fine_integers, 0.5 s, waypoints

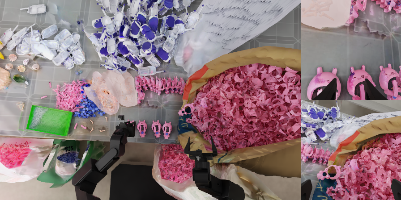R 429 -228 339, 96 -1 -28, 8 -96 28, 99. L 496 119 86, 57 -33 -75, -1 -92 39, 34. Camera 449 9 1509, 13 1 -99, 5 -100 0
42902,-22756,33930,23575,3424,17610,9900,49594,11941,8609,26202,1524,8247,3439

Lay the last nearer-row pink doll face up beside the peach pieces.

42902,-22756,33930,23575,3424,17610,9887,57539,7971,6985,29857,-3327,12377,3379
